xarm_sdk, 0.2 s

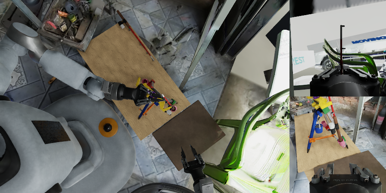R 434 -297 339, 28 73 -62, 93 -36 0, 39. L 453 -79 515, 66 -73 21, -73 -68 -7, 7. Camera 279 -181 1424, 13 17 -98, 81 -58 0
right.set_servo_cartesian([433.7, -297.2, 339.3, -179.8, -51.6, 68.5])
right.set_gripper_position(326)
left.set_servo_cartesian([453.4, -79.3, 515.5, -18.8, -77.4, 151.3])
left.set_gripper_position(56)

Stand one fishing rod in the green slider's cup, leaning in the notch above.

right.set_servo_cartesian([434.0, -297.1, 339.4, -179.8, -51.6, 68.5])
right.set_gripper_position(333)
left.set_servo_cartesian([451.7, -80.1, 508.5, -20.7, -77.0, 153.6])
left.set_gripper_position(0)
